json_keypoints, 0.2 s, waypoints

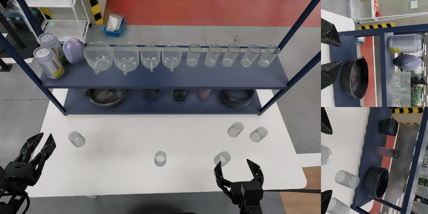R 327 -288 139, 92 -8 -39, 0 -98 21, 94. L 401 390 205, 96 -13 -26, -14 -99 0, 28. Camera 148 16 849, 49 -5 -87, -3 -100 3
{"right": {"points": [217.0, -278.3, 185.6, 326.8, -232.7, 126.4, 327.1, -343.9, 150.8]}, "left": {"points": [285.7, 406.0, 236.1, 397.4, 366.5, 205.3, 403.9, 414.2, 205.5]}}

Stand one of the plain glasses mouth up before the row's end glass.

{"right": {"points": [187.0, -274.2, 175.6, 297.6, -226.1, 119.9, 290.5, -339.8, 124.5]}, "left": {"points": [285.7, 406.0, 236.1, 397.3, 365.9, 205.3, 404.0, 415.0, 205.5]}}
